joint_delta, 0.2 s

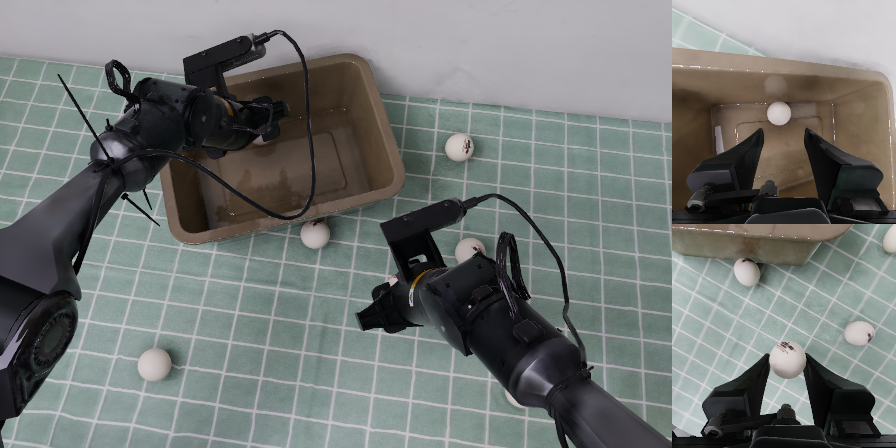R joints 37 104 -67 -2 41 9, 322 -62 78, 23 16 -96, 49 -87 -2, 39. L joints -13 125 -97 -7 37 -31, 526 161 77, 45 -15 -88, 30 -90 31, 51. Camera 131 -9 753, 37 6 -93, 13 -99 -1

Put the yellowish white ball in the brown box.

R502491462504520495496 L502420570505521497501
